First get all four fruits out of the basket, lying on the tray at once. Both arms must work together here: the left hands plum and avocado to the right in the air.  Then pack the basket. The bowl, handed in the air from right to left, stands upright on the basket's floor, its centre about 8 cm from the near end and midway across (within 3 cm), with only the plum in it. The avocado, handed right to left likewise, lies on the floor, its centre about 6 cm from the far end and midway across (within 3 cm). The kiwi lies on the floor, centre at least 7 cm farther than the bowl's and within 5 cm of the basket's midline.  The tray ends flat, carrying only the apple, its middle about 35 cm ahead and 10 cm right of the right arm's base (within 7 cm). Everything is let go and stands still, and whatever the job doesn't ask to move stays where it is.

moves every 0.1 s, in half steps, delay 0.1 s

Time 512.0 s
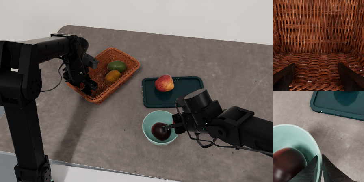C551 R536653345468580551593517533006 L451668389504600504577499436061

L490494489
L493494491
L495494495
L495496497
L495496497
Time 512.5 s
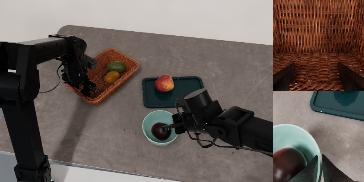C551 R536653345468580551593517533006 L450668388504600504577499436061

L495496497
L498496498
hold
hold
R497500505 L503492504
R493500509500496500496 L507488507
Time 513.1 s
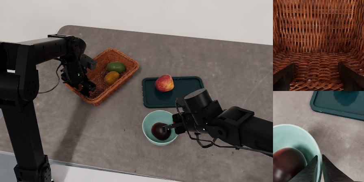C551 R536653345468580551593517533006 L449667388504600503577499436061

R485496520500492502496 L514466516
R476492530502486502496 L521448523
R467490541502482500496 L529436516500498498467
R462490546502478500496 L533436505497500496467
R472494532500484500496 L526458498495500497479
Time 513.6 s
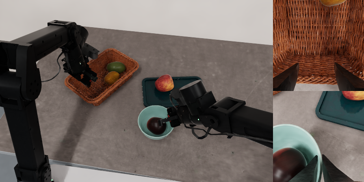C551 R531652352464580548590517540006 L453656392505600505577500436042

R470492534500480500496 L537466487497500492495
R464490545500476500496 L547470477497502490500
R455492553500472500496 L563460471500504486500
R455494553500472498496 L565456473502504484500
R455494551498472498496 L565460471500502484500
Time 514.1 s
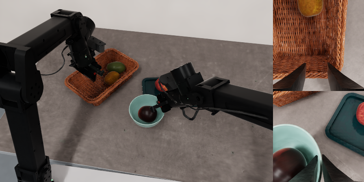C551 R522650364456579542582517555006 L462647389511599504575495434029

R457494550498472498496 L565462471500502486500
R460496544498472498496 L561462471500502486500
R465500535498476498496 L555464476500502486500
R475500524496480501496 L542474482499502490500
R482502515496486501496 L534480485499502492500
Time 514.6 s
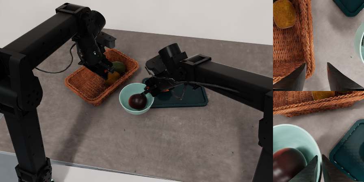C551 R512647376449579534570516569006 L475638382521598504572488431029

R487504510496488499496 L530482486499500492500
R489504508496490499496 L529482488501500492500
R493506505496492501496 L525484490501500494500
R494506503496494501496 L520488495
R494506501 L516490496501500496500
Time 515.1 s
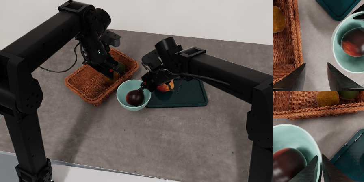C551 R509647380447579530566517574006 L481635380525597503570485430029

R494504501498494500496 L516492496
R494504501496494501496 L518490496499500494500
R492506503496494501496 L520490495499500494500
R496506501 L516492496
R499508496 L510498499
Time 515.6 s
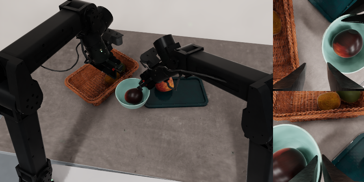C551 R508646381446579528564517575006 L483633378527596503569483430029

R499506494 L508498501
R499506496 L506498501
R499506496 L506498501
R499506496 L506500501
R501506496 L504500501
R502502498
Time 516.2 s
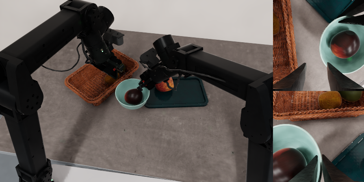C551 R508647381446579527563517576006 L484632378528596503569482430029

hold
hold
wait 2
L506508499
L508514501
L516532502
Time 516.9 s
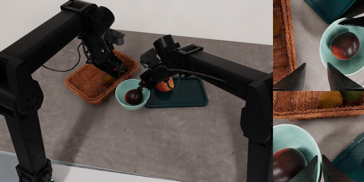C551 R508647381446580527563518576006 L485633378528596504569482430029

L521544503
L517532504
L513528506
L509528505
L508532503
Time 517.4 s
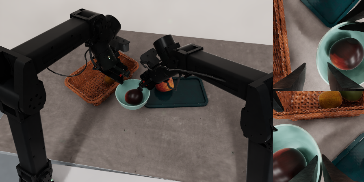C551 R508647381446580526563518576006 L489640379529596503569482430029

L507528505
L505522505
L503520504
L501518504
L501516504
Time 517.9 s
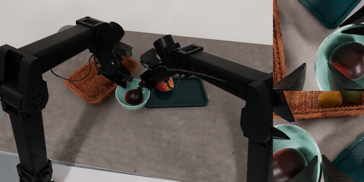C551 R508647381446580526563518576006 L491646379529596503569481430029

L500516502
L500516502
L498512502502500502472
L496506503502500502472
L496502503502500502485
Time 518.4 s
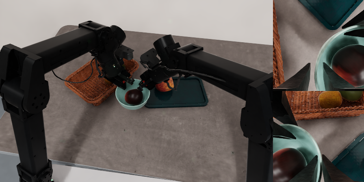C551 R508647381446580526563518576006 L492649379529596503569481430010

hold
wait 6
R498500500500500500524
R498500500500500500524
R500500500500500500518
L504498497
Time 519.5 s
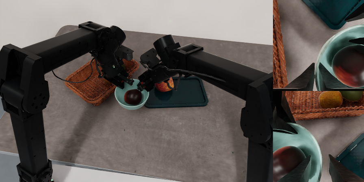C551 R508647381445579526563518576026 L491649379527596505569484430004

L504498497
L504498497
hold
hold
hold
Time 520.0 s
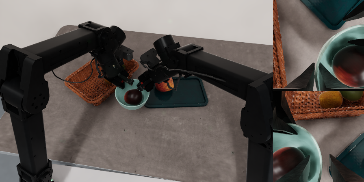C551 R508647381445579526563518576028 L491649379528596504569483430004

R504496499
R508490497
R519474491
R529460488
R538454485 L494498503498498500497
R544454482 L489496506498496500497
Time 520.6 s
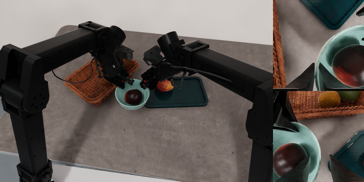C551 R511642379445579527563518576028 L491649379528596504569482430004

R544466484 L474490514500490500497
R545480488497498496500 L460488520500484502497
R546502494497498492473 L447482526500480502497
R548516497495500493473 L439482529500476502497
R547520502495500491485 L434486531500474502497
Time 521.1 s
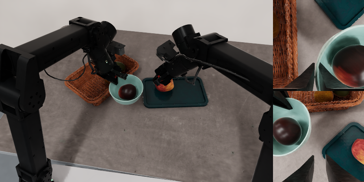C551 R521637378447581526563517575008 L483646383528596506576482437004

R549524501492500487500 L434490533500474502497
R547526502492498485500 L432494534500474502497
R549526503492500483500 L432496534500474502497
R549526503494500483500 L430496534498472502497
R551526503494500483500 L430496534498472502497
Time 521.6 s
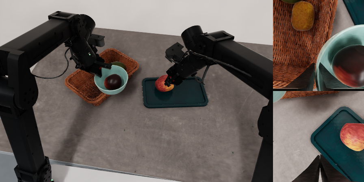C551 R532642379455587522565515575000 L468644391526596512587482454004

R551526503492500483500 L430502532498474502497
R551526503492500483500 L432506532498474502497
R551526501492498483500 L434510531498474502497
R551526501492498483500 L434514531500474502497
R551526501492500483500 L442526530500478502497
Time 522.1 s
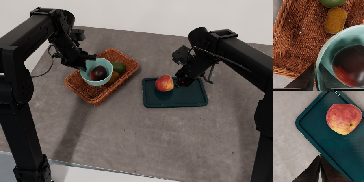C551 R543648380466592517566511574000 L453644398524596517594482472004

R551526501492500483500 L449534527500480502497
R551526501490500485500 L466548519498486502497
R551526501490500485500 L476556513500490502497
R551526501490500483500 L487562510500494502497
R549526501492500483500 L491562509
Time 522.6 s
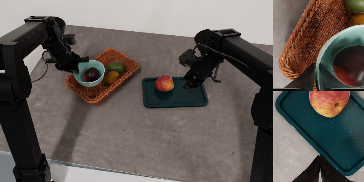C551 R554654382477597511568508573000 L445653401522596519597481483004

R550526499492500483500 L493556507
R550526499490500483500 L495550507
R551526501490500483500 L495540507
R548524499490498483500 L495532507
R532516496492498489500 L495520505
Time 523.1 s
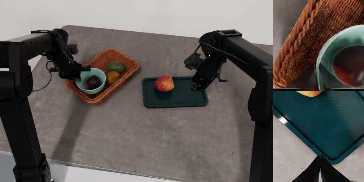C551 R564659383488599506569504573000 L445664402522596519597481483004

R528514496493500491500 L494512503
R528514496495500491500 L494510503
R532516496493500491500 L494512501
R523510495495500493500 L494510501
R520510495495500495500 L494508501501498504517
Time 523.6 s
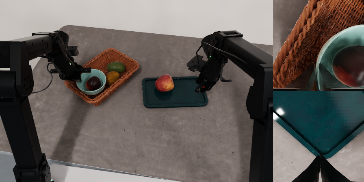C551 R570663384495600503568502573000 L445666402522596519597481483004

R518508496495500495500 L494506503501498504517
R518510496493500495500 L494506503499498504513
R518510496493500493500 L494506501
R513506492495500495500 L496506499
R511506492495500497500 L498504498
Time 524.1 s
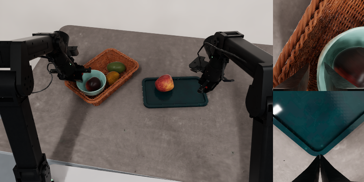C551 R574664385499600501568500573000 L444666402521596520597482484019

R513506494495500497500
R511504492495500497500
R507502493
R503502494
R503502494
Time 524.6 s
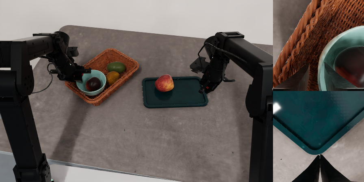C551 R575665385500600501568500573000 L444667402520596519597483484019

R503502494
R503502494
R503500494
R501500496
hold
hold
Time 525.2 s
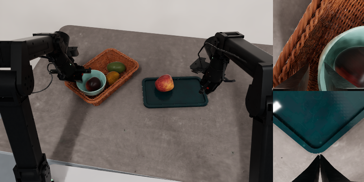C551 R575665384500600499568500573000 L444667402520596519597483484019

hold
R500504500 L498492498
R498508500 L495484497
R496518499 L493460493
R494526499 L491438491
R490530501 L488424489506502499540
R488530502 L490422485508504501540
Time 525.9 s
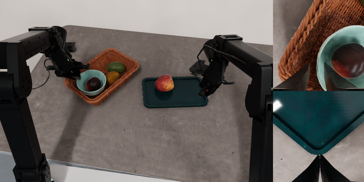C551 R575668383501600498568501573000 L443659401520596520597483485025

R492522503 L494444487506504499540
R494520503 L491450479514506502537
R496522503 L485448468523510503525
R496524503 L481442466531512506511
R497520505 L482448472533512505500
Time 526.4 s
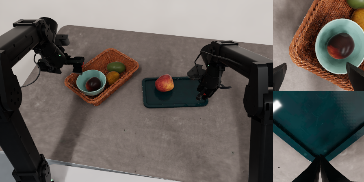C551 R574673383501600498568501573000 L440646395519594529597487479086

R496516503 L487466480527512504500
R496512503 L490470485523510503500
R496510503 L492474487520510501500
R496508503 L492474489518508501500
R496506501 L495478491516506502500
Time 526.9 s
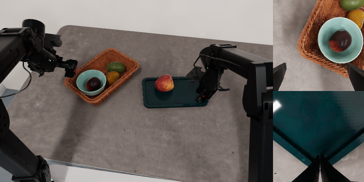C551 R574676383501600498568501573000 L437638390518588544596495471087

R496506501 L497482492514506500500
R496506503 L497484496510504501500
R496506503 L497484496510504501500
R496506501 L497484494512506500500
R496506501 L497484494512506500500
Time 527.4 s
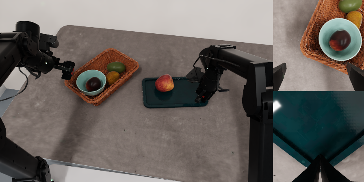C551 R574677383501600499568501573000 L436636387518585549595498468087

R498506500 L500486498510504499500
R498506500 L500490502506502499500
R496506501 L501494504
R496506501 L501494504
R498506500 L501494504
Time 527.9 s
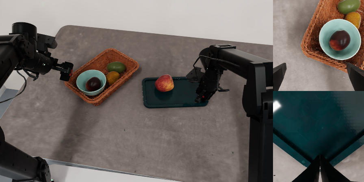C551 R574677383501600499568500573000 L436635386518584552594499467087

R498504500 L501494504
R498504500 L502494502
R498504500 L502496500
R498504500
R498504500
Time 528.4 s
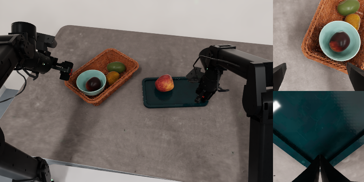C551 R574677383501600499568500573000 L436634387519583553594500467087

R498504500
R498504500
R498504500
R498504500
R498502500
R500502500
R502502498
R505500495
R511500492
R518500487
R522500483
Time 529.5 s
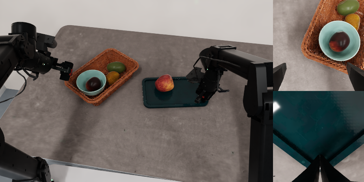C551 R574677383501600501568499573000 L436634387519583553594500467087

R531500479496502501500
R541500474494504497500
R550500471495506497500
R554500468495506497500
R560500467495508495500
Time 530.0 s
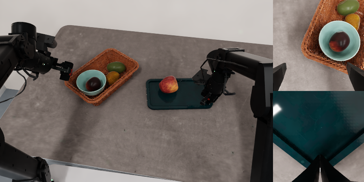C551 R579677380498600501570501572000 L436634387519583553594500467087

R560500469495508495500
R562500467495510495500
R564500467495510495500
R566500465495510495500
R566500465497510494500
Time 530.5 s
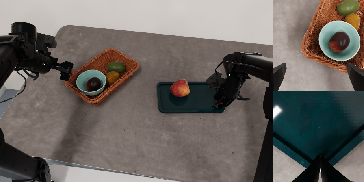C551 R591677374498600501575501566000 L436634387519583553594500467087

R564500465497510494500
R564500467495510497500
R562500467495510497500
R564500465495510495500
R500500500500500500500
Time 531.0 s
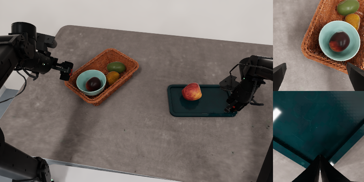C551 R601677370497600502580501560000 L436634387519583553594500467087

R500500500500500500500
R486500504
R495500497
R497500496
R499500496
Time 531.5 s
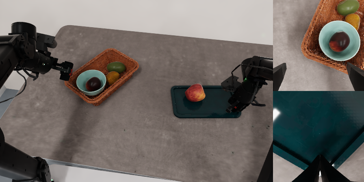C551 R602677370498600502580500560000 L436634387519583553594500467087

R499500496
R501500496
R501500496
R499500496
R501498494
R505498493
R507498493
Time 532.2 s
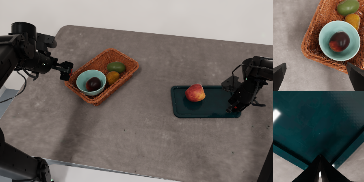C551 R602677370498600503580500559000 L436634387519583553594500467087

R509498491
R512498488
R518498485
R524498485
R528498484
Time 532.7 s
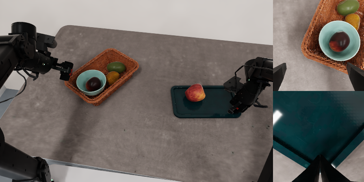C551 R603677369495600503580502560000 L436634387519583553594500467087

R532498483
R534498481497502494500
R538498481497504494500
R540498480497506494500
R543498478499506494500
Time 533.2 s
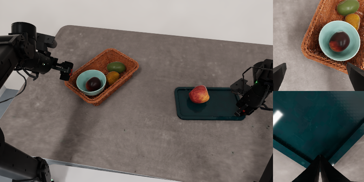C551 R608677366494600503581503558000 L436634387519583553594500467087

R545498478499508494500
R546496479499508494500
R546498479497508494500
R545498478497508494500
R545498478497508494500
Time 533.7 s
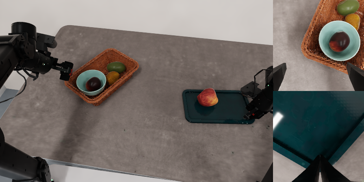C551 R616677361494600504585503553000 L436634387519583553594500467087

R545498478497508492500
R543498478497508492500
R545498478497508494500
R547498477497508494500
R545498478497508494500
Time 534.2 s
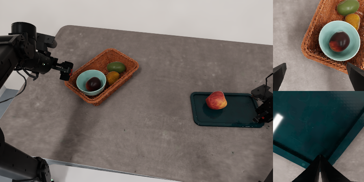C551 R624677357494600504588503547000 L436634387519583553594500467087

R544498480497506494500
R544498480499506494500
R545498478497508494500
R545498478497508494500
R545498478497508494500
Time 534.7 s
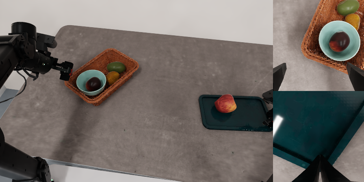C551 R632677353494600504591503542000 L436634387519583553594500467087

R543498478497508494500
R544498480497508494500
R544498480497508494500
R545498478497508494500
R545498478497508494500
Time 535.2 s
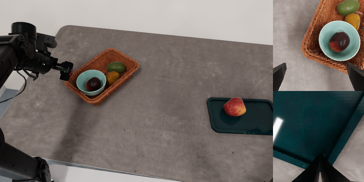C551 R639677349495600504593503536000 L436634387519583553594500467087

R543498478497506494500
R532498483497504494500
R528498486497504494500
R529498488497504494500
R530498486497504494500
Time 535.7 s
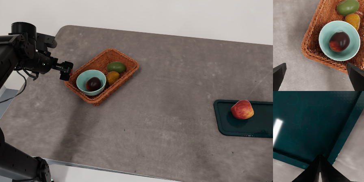C551 R645677346495600505595503531000 L436634387519583553594500467087

R525498488497502494500
R523498489497502494500
R523498491497504494500
R525498488495504495500
R523498491495502495500
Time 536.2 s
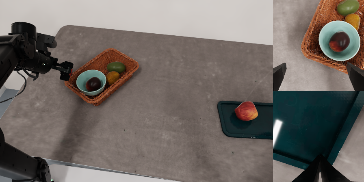C551 R648677344495600505596503529000 L436634387519583553594500467087

R521498489497502494500
R517498492
R515498494
R511498494
R511498494
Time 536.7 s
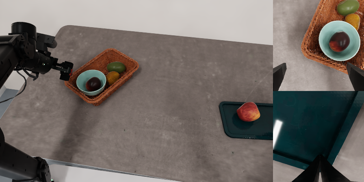C551 R650677343495600505596503528000 L436634387519583553594500467087

R511498494
R511498494
R511498494
R508498497
hold
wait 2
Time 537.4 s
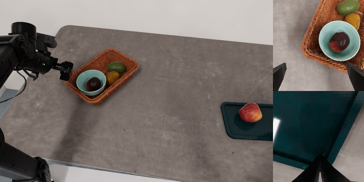C551 R651677342498600503596501528000 L436634387519583553594500467087

R498496502
R497492505
R491472505
R489454508
R482432504513502504540
R478420501521502509540
R469414498534502513540
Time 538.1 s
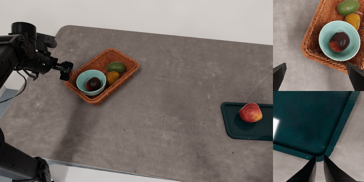C551 R651668342499600505596500527020 L436634387519583553594500467087

R469416494541502517540
R467418495543500516540
R465422497543500516531
R472440500534498511515
R477454505525498509505
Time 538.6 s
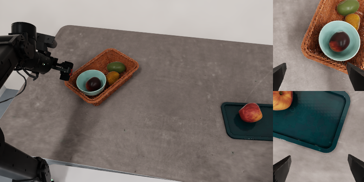C551 R646651339491594532597501524085 L436634387519583553594500467087

R485476508515498506500
R489486508509498505500
R491492507505498503500
R491492507505498503500
R493492507505500503500
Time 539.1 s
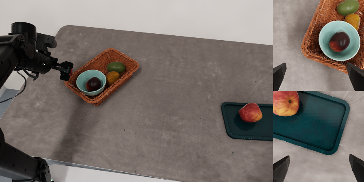C551 R644648339489592538597502524087 L436634387519583553594500467087

R495492507506500503500
R495492505
R497494505
R498496502
hold
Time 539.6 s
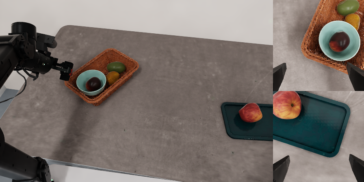C551 R644647340488591540597502525087 L436634387519583553594500467087

hold
hold
hold
hold
hold
